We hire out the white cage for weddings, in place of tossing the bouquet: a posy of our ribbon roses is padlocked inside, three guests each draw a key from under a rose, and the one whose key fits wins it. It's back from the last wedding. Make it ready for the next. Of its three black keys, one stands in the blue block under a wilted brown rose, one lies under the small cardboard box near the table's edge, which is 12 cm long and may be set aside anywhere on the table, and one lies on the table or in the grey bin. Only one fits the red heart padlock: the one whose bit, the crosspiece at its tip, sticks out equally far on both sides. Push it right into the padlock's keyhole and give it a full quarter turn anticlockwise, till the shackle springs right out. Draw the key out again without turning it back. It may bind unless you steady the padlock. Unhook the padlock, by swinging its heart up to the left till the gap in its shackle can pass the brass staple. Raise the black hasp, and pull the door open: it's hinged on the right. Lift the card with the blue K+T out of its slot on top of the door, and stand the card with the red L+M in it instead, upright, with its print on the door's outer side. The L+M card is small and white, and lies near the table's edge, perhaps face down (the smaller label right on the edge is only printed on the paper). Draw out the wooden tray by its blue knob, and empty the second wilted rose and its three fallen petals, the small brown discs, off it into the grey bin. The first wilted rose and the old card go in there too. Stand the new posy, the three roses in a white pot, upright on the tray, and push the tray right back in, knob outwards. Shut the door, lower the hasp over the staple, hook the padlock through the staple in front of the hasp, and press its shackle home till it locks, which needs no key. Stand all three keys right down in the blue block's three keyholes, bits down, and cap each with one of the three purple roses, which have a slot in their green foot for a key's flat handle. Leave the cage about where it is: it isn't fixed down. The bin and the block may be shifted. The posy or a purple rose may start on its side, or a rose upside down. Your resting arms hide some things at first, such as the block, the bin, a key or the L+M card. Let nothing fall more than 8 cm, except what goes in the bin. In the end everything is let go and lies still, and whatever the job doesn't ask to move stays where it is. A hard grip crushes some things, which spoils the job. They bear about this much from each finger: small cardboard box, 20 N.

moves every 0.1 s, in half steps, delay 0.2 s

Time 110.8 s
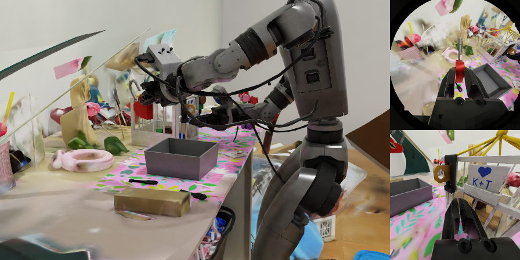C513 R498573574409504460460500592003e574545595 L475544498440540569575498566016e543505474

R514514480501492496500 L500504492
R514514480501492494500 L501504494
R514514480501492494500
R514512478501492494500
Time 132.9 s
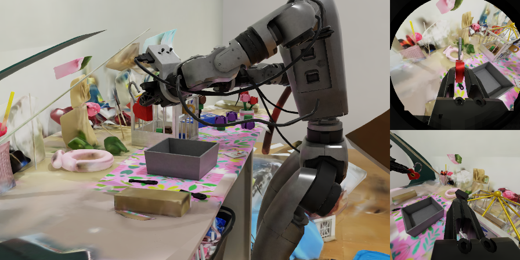C513 R499546566410506456456499590000e582542603 L475545497439542567574500567016e543504474

R497494505
R497494505
R497494505
R497494505
R499496504
R498498502
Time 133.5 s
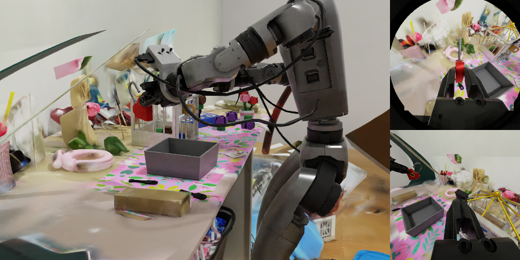C513 R499546566410506456456500590000e582542603 L475545497439542567574500567016e543504474

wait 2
R512500508500502498500
R525502513
R529532510505514485514
R523560503510526471512
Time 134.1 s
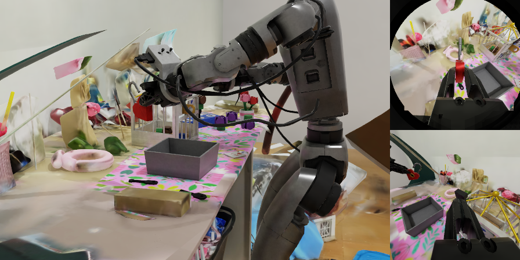C513 R500546567410507457457500590000e583542603 L475545497439542567574500567016e543504474

R518570496513530466519
R515568495513526468511
R511550495511518477510
R511538495509510484505
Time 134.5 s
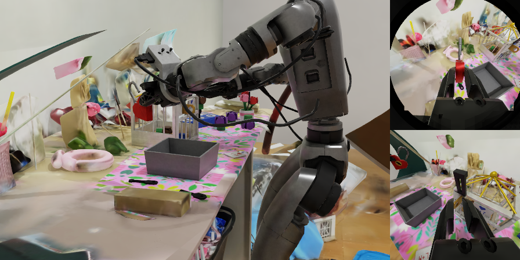C513 R503555568407522471470502595018e587542601 L475545497439542567574500567016e543504474

R510524498506504490500
R505514497
R503506497
R503504495
